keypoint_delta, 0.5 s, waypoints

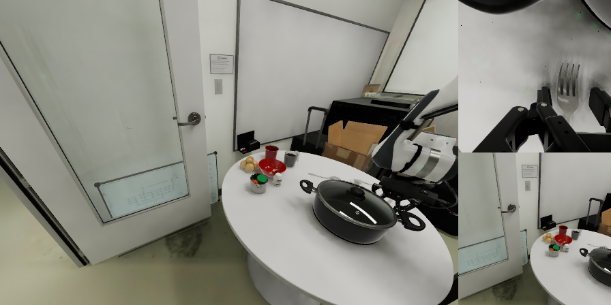R 680 514 462, -2 100 -2, -62 0 78, 47. Camera 537, 1 47 88, 100 -1 0

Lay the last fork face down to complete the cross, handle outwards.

R502504502475500538532499466
